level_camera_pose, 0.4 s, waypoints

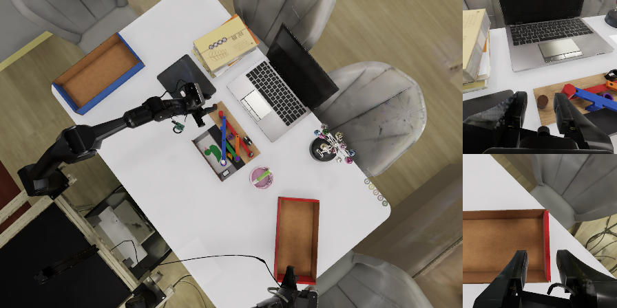R 211 934 -359, 47 88 -1, -8 3 -100, 35. L -81 991 274, 74 62 27, 33 1 -94, 32. Camera 1063, 0 100 9, 100 0 0
R553734160547588499492503400035 L480748319574562527533501406032

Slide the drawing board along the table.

L483758320570567524532501405031
